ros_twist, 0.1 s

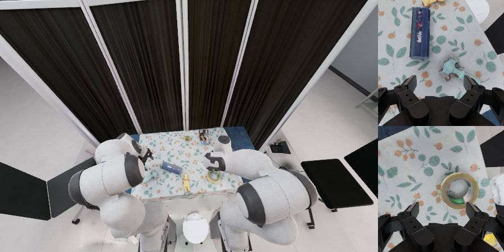R 354 -187 132, 0 0 -100, -96 29 0, 85. L 375 314 123, -14 -35 -93, -93 37 -1, 85. Camera -95 15 1133, 64 -1 -77, -3 -100 -2

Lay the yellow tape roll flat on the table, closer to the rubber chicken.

right_twist: {linear: {x: 0.000, y: 0.000, z: 0.000}, angular: {x: 0.00, y: 0.00, z: 0.00}}
right_gripper: {position: 0.085}
left_twist: {linear: {x: 0.000, y: 0.000, z: 0.000}, angular: {x: 0.00, y: 0.00, z: 0.00}}
left_gripper: {position: 0.085}
